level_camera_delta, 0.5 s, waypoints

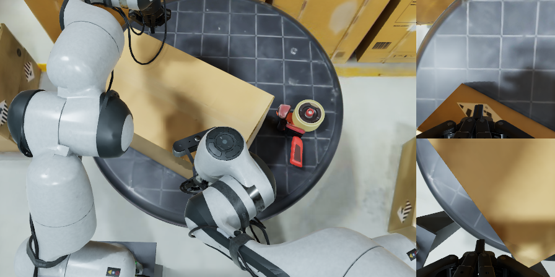R -4 969 227, -11 99 2, 91 9 41, 0. L -166 974 729, -1 100 2, 100 1 -2, 0. Camera 1179, 1 94 35, 100 -1 0

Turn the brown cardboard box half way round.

R497503503500501500500 L500500501500500499501
